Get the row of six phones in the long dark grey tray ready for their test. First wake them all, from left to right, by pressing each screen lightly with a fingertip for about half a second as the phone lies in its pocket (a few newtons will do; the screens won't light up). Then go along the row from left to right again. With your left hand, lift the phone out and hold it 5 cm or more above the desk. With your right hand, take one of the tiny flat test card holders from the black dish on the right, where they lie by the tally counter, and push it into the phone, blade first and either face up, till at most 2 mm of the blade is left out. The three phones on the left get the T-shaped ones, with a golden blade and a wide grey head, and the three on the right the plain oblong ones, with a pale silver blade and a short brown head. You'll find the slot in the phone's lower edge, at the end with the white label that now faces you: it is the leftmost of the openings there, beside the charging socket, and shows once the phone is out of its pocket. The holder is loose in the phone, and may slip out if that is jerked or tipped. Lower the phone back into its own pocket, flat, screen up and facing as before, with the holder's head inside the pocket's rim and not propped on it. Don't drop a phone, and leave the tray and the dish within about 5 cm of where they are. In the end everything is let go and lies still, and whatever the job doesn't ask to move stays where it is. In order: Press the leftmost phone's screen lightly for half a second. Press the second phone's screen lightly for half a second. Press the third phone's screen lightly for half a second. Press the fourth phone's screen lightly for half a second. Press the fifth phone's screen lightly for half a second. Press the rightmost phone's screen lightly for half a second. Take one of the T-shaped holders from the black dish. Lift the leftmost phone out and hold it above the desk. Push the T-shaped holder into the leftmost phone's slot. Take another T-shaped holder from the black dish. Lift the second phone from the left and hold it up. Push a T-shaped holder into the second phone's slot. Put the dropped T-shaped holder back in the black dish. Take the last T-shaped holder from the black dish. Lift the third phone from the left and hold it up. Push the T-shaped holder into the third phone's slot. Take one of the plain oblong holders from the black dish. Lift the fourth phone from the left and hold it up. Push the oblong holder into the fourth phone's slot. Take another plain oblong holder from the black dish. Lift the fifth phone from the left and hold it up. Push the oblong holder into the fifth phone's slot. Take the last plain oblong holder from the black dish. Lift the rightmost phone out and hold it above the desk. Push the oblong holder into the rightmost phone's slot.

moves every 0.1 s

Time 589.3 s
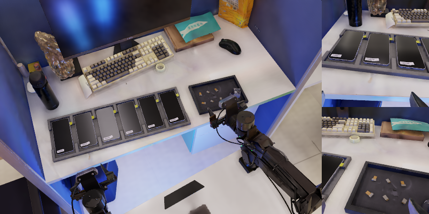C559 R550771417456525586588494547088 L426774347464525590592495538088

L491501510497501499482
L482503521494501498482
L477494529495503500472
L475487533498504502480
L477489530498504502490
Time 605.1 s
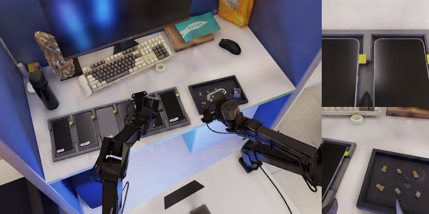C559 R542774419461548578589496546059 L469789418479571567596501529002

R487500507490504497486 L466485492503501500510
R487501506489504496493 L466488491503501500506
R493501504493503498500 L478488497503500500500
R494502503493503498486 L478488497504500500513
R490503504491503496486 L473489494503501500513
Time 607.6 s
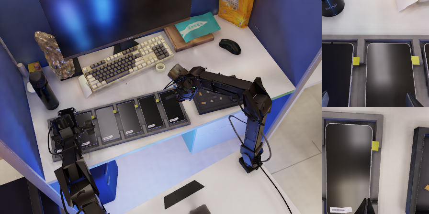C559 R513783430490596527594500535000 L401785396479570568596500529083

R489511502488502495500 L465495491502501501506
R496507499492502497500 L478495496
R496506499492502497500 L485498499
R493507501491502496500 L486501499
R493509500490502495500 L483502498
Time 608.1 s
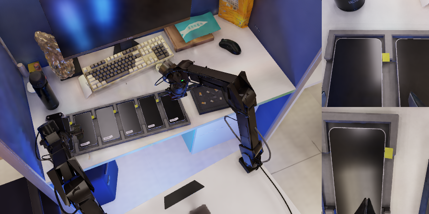C559 R508787432495599514595500532000 L391788392480571567596499529086

R497508498491502496500 L485499500
R499504498494501497500 L490496503503501502500
R499503498495501497500 L494497504502501502500
R499502498495501497500 L496498505502501502500
R499503498494501497500 L497499504503500502500
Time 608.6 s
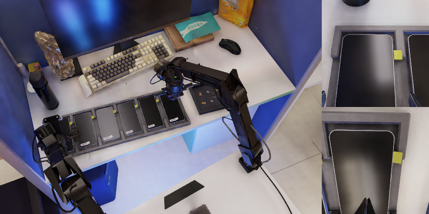C559 R505790432498600506595500531000 L388791392480571567596500529086

R499503498494501498500 L497499504503500502500
R500503498495501498500 L497501504
R500502498495501497500 L497501503
R501501498496501498500 L498498502
R503500497498501498500 L498495503
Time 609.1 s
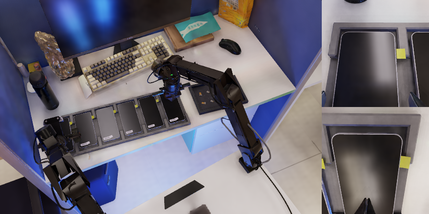C559 R503791433500600500595500530000 L387794392480571568596500529086

R504499497 L498494503
R504499498 L498494503
R504499498 L498494503
R504499498 L498494503
R503499498 L499494502
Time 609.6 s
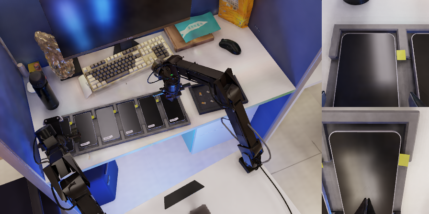C559 R504791432501600500595499530000 L387793392479570568596500529086

R502499499 L499495502
L499496501
L499496501
L499497501
L500498501
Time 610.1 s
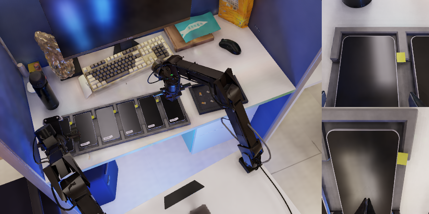C559 R504791432502600499595499530000 L387793393479569569596500529086

hold
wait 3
R499505500
R498510500501500501500
R498512501
R497511502502500502500
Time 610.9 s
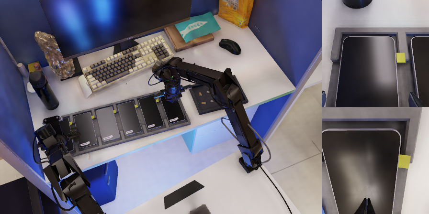C559 R505795432501600500596499529000 L387792393479569569596500529086

R497507502
R497506502
R497506501502500502500
R497508501
R497507501
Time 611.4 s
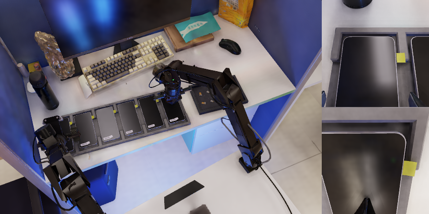C559 R504798432500600501596500529000 L387792393479569569596500529086

R497504501
R498503501
R498503501
R498503501
R498503501
R498503501
R498503501
R498503501
R499487501
R500471501501499501500
R510466500500491500500
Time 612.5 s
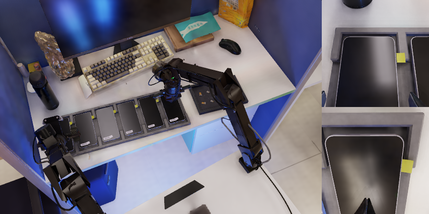C559 R504793433499600503595501531000 L387792393479569569596500529086

R521468500500484499500
R528482500499479498514
R529492500499477498507
R528497499499476498505
R526497500500476499500
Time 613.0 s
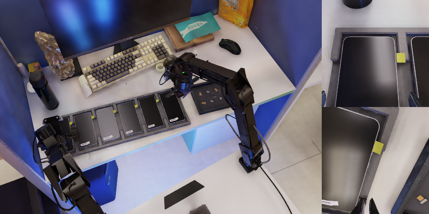C559 R516787433500600502581499559007 L387792393479569569596500529086

R525496502500477500500
R525496502500477500500
R524497501500476500507
R524497501500476500507
R524497501499476500508
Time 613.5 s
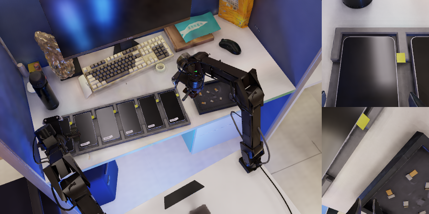C559 R528786434500600502556498583015 L387792393479569569596500529086

R524497501499477500505
R524498500499476500506
R524498500500476500500
R520504500500479501500
R515508500499483501500
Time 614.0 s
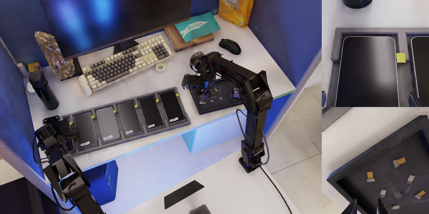C559 R540787435501600502527497596022 L387792393479569569596500529086

R511509500499487501500
R507506500499491501500
R503506499499495501500
R500506499499497501500
R499507498
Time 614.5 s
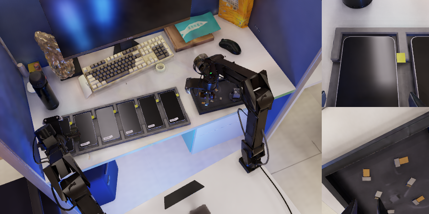C559 R543790435501600503517497598022 L387792393479569569596501529086

R499508498
R500508498
R500508498
R499505498
R499502498
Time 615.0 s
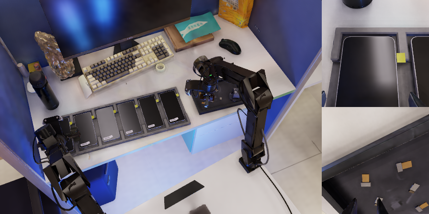C559 R543793435501600503517497599022 L387792393479569569596501529086

R499501498
R499501497
R499500498
R500500498
hold
hold
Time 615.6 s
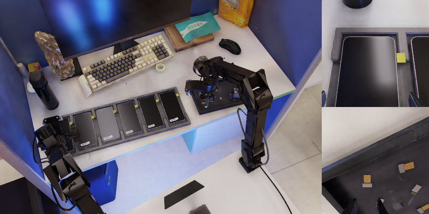C559 R543794435500600501516499599022 L387792393479569569596501529086

hold
hold
hold
R499506500
R498510500501501501500
R498512500
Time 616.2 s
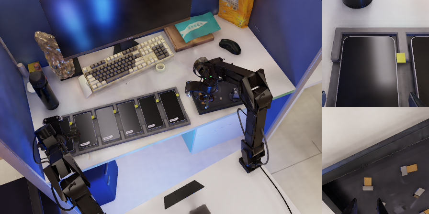C559 R543796434500600501516499599022 L387792393479569569596501529086

R498510500
R498507500501502501500
R498507500
R498508501
R499509501
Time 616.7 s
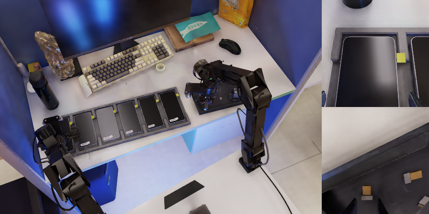C559 R543799434499600502517498598022 L387792393479569569596501529086

R499507500
R499504500
hold
hold
hold
hold
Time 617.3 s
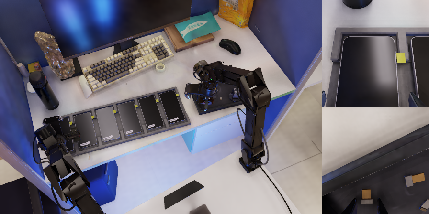C559 R543800434499600502518498598022 L387792393479569569596501529086

R499501500 L499505501
R499500500 L499510502
L499513502
L500515500
L500514500
